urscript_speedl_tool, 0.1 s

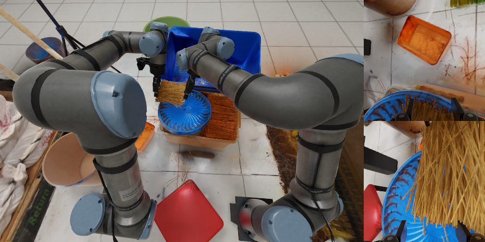R 1 649 474, -37 76 -53, 3 58 81, 63. L -156 655 502, -17 90 -39, -1 40 92, 50. Camera 1015, -2 89 45, 100 3 0

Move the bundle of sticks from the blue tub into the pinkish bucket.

speedl(in_tool([0.025, -0.027, 0.044, 0.04, 0.00, 0.02]), a=5) # right
rq_move(70) # right
speedl(in_tool([0.036, -0.033, 0.032, 0.05, -0.01, 0.00]), a=5) # left
rq_move(112) # left
